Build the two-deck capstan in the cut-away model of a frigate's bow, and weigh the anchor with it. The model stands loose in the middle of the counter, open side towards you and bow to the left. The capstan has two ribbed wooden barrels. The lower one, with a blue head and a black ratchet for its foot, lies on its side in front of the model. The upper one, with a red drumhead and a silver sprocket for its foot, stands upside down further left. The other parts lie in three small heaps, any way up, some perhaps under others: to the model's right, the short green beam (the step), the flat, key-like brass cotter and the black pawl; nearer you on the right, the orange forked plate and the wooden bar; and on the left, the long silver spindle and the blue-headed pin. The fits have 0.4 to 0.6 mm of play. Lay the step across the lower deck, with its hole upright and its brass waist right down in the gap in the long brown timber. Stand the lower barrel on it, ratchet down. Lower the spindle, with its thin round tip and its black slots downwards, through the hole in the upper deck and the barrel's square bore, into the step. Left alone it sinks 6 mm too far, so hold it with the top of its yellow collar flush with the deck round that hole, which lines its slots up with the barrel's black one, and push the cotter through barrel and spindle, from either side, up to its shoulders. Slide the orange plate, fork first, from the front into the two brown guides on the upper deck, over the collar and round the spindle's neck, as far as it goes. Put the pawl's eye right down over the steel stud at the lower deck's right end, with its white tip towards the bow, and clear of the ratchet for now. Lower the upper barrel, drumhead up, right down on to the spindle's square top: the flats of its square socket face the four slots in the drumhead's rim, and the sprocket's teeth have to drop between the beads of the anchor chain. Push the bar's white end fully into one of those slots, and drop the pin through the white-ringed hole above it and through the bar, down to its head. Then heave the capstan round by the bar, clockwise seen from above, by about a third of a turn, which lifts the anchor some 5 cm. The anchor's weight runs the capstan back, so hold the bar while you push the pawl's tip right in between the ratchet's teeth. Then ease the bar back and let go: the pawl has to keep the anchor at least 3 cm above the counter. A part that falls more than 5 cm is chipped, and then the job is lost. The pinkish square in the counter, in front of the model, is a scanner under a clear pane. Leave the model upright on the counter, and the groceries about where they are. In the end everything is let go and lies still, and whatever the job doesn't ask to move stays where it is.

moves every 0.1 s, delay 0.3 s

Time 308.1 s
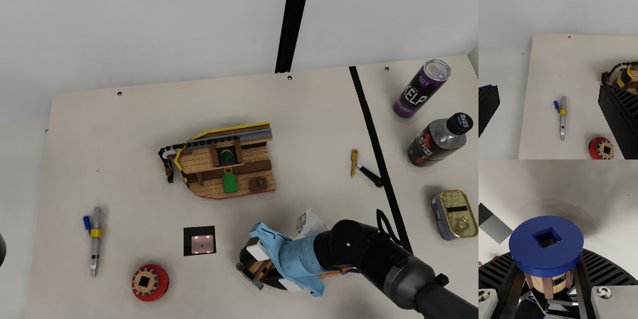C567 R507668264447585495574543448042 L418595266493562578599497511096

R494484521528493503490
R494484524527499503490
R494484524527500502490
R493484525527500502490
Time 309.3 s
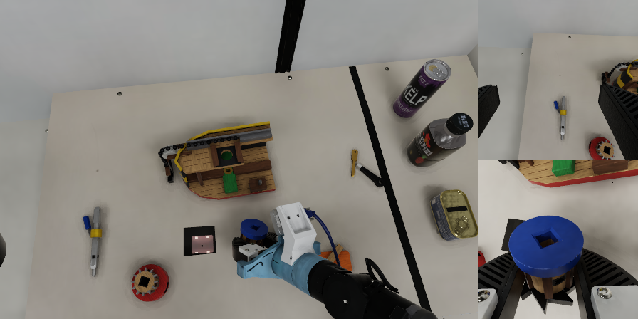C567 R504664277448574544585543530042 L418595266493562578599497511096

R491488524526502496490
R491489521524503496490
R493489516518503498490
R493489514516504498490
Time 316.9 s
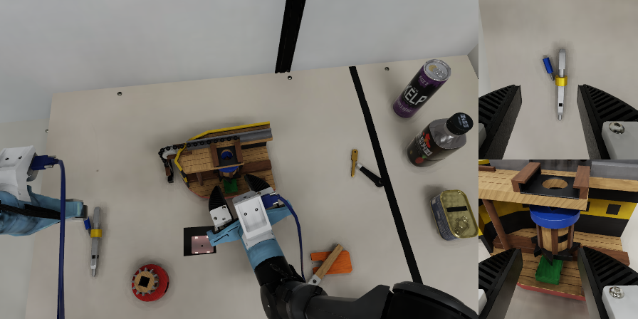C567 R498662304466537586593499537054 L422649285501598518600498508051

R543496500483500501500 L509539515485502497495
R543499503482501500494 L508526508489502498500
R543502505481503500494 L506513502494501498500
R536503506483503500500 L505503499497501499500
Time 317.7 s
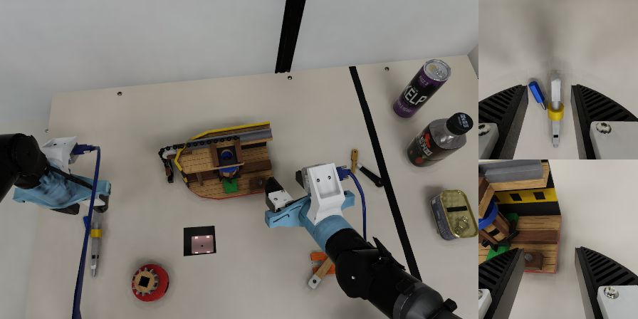C567 R524657306469561573595517527049 L424667293504600496600497507041

R533508511480504498500 L502500499
R524509506484503498500
R525510506482504499495
R528512508479505499495
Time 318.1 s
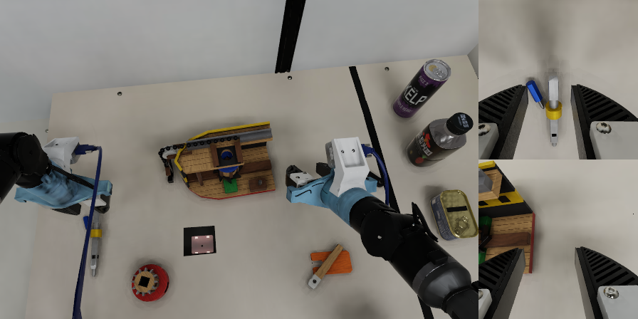C567 R535656311473573562596520517049 L424667292504600495600496506041

R533514512476506499495
R535515512474507498500
R534517510474508496500
R533517509474508495500
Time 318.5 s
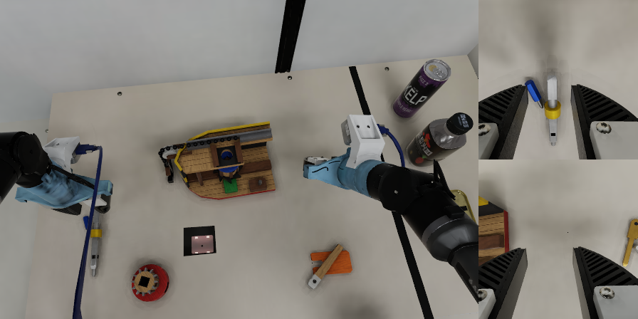C567 R544658316478585549597521509044 L425667292504600495600496506041

R523512503482506497500
R521511501484506496500
R519511501485506496500
R519511502485507495500
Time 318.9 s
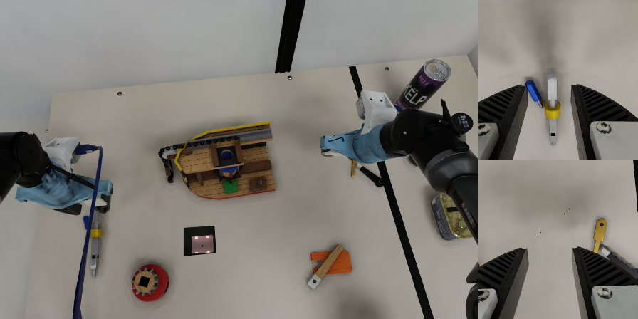C567 R554663322485595527598517496043 L425667292505600495600496506041

R516509499488506496500
R513507498490505496495
R511506498491505497495
R510506498492505497500
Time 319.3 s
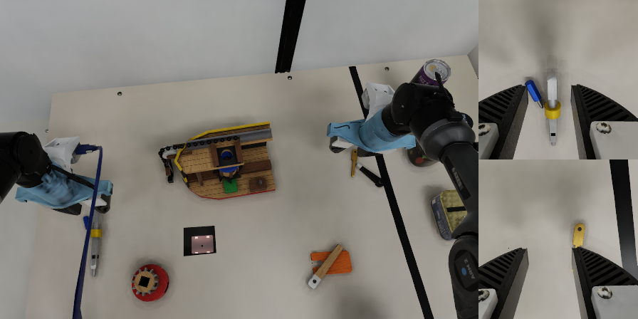C567 R560666325491598515599511488043 L425667292505600495600496506041

R510506497492504497500
R509505497492504496500
R509505497492504496500
R509505497492504497500
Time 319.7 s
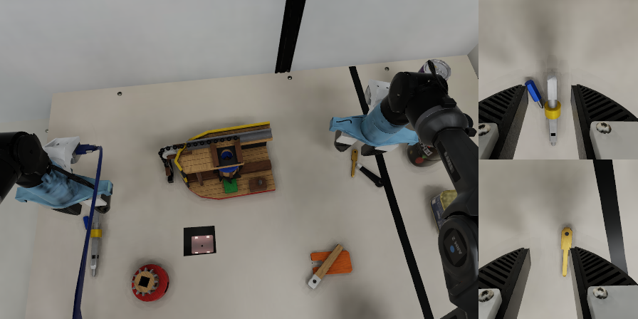C567 R563667326495600509598506483038 L425667292505600495600496506041

R505504495494503498500
R502502494496502499500
R501501494497501500500
R501500494
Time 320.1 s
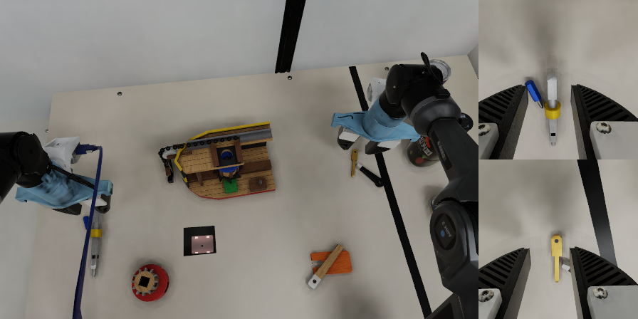C567 R566669328500600504598501480038 L425667292505600495600496506041

R500500494
R500500494
R500500495
R501500497
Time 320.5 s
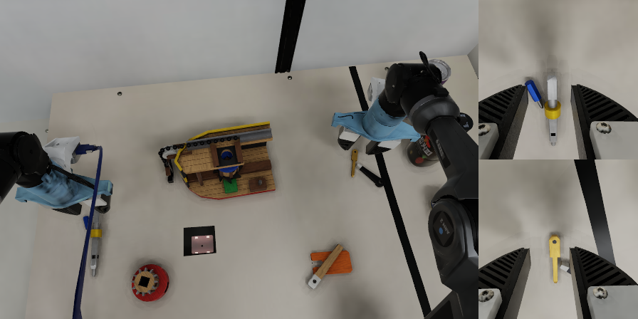C567 R566669328500600503598500479038 L425667292505600495600496506041

hold
hold
hold
hold
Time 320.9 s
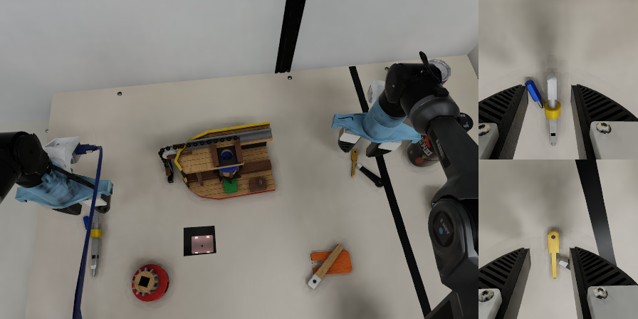C567 R566669326500600501598500479038 L425667292505600495600496506041

hold
R500508500500500500491 L501506499497500501478
R501513499500500500491 L502510499494499502478
R501516499500500500494 L502510499493499503487
R501516499 L500511498494499503500
R500514500 L498510498496499503500
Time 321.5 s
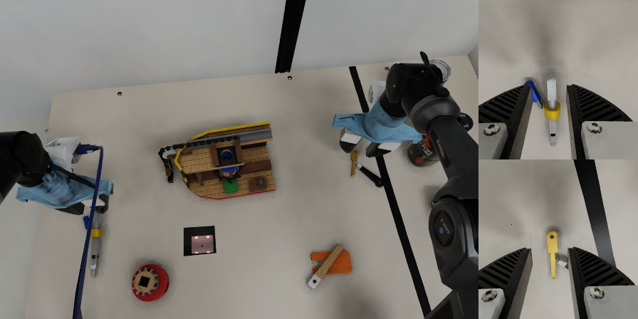C567 R567670326500600500598500479033 L425668292505600493600496506026

R500512501 L497510499497500502500
R500511501 L497509500498500502500
R500511500 L497509500498500502500
R500508500 L497506501
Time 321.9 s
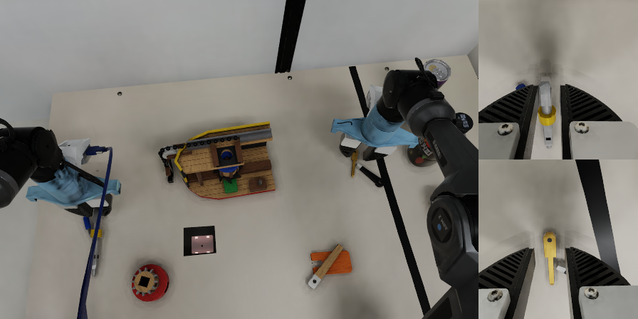C567 R567673326500600499598500478029 L426671292504599487600497506020

R500508500 L497505501
R500508501 L497505501
R500507500500500500491 L497504501
R500506500500499500491 L497504501
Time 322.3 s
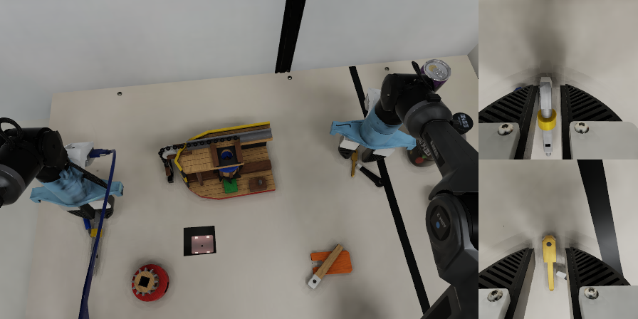C567 R567676326500600499598500478029 L426674291503599484600498506020

R500505500500500500494 L496503500
R500504500 L497503500
R500503500 L497503500
R500503500 L497503500
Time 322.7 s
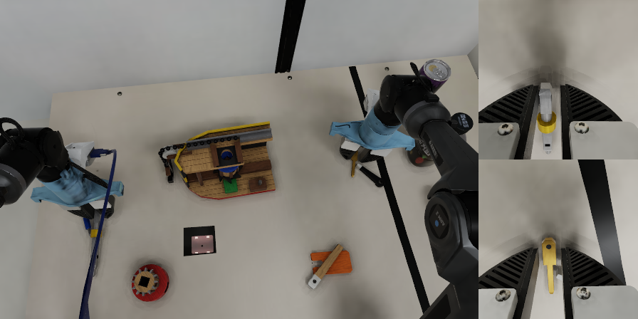C567 R567677326500600499598500478021 L426674292503599484600498506020

R500503500501499500480 L497502499500500501480
R500502500500499500480 L498501499500500501480
R500501500500500500488 L499501499500500500489
R500501500500500500488 L499501499500500500489
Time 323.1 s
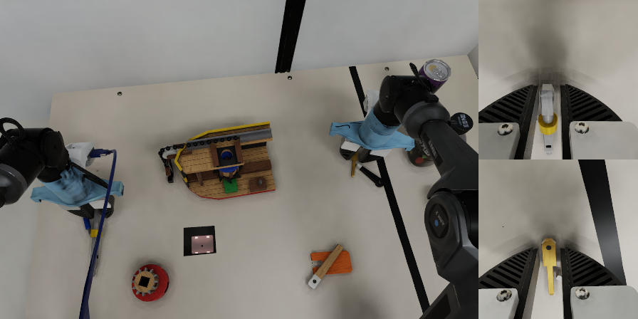C567 R567677326500600499598500478017 L426674292502599484600499506016

R500501500500499500488 L499501499500500500489
hold
hold
hold
hold
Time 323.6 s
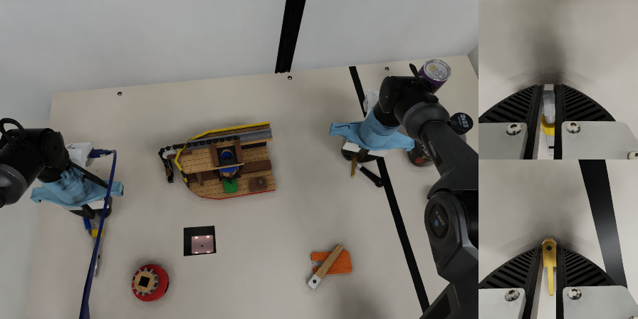C567 R567677326500600499598500479013 L426675292502599484600499507012

R498487499501502500490 L501487500505500500490
R497474497501503500490 L502474501511500500490
R494471489501510500490 L510463503517501501490
R490469482501517500490 L520456507521502502490
R491477483500516500490 L519466507516502502490
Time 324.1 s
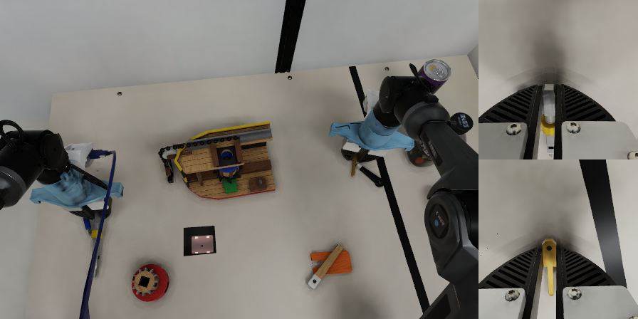C567 R567677326500600500598500479013 L426674291502599486600499507012

R489484482499517500490 L523468508517503501490
R489487481499518500490 L526467507518503501490
R491488484499515500490 L523470506516503501490
R490488485500517500490 L525467508518503500490
